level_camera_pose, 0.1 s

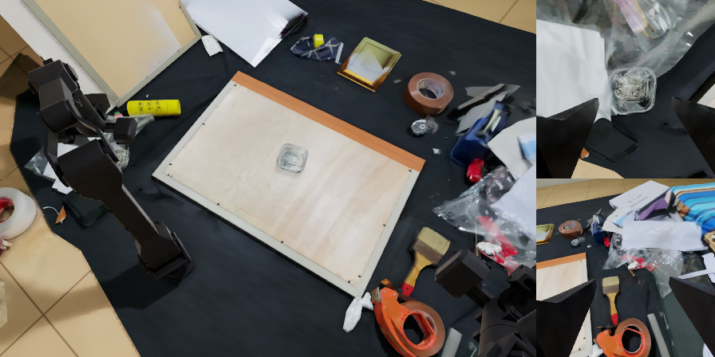R 360 533 68, 56 62 55, 70 0 -71, 86. L -408 750 442, 1 100 -1, 100 -1 -1, 86. Camera 822, 0 91 42, 100 0 0
R590633267556562555570500429086 L398688360501600499600499499086

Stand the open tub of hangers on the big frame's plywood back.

L398693360501600499600499501086
